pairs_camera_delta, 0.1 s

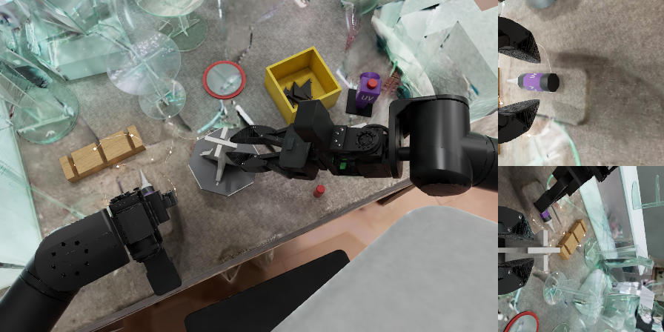R -28 -34 713, -84 -7 54, 27 -92 29, 23. L -204 81 818, -14 -1 99, -91 39 -12, 50. Camera 836, 0 -30 -95

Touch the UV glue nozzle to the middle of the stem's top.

R: position x=+0 y=+0 z=+0 grip=+1 | L: position x=+0 y=+3 z=+13 rotation rx=+0.2 ry=+0.6 rz=+0.3
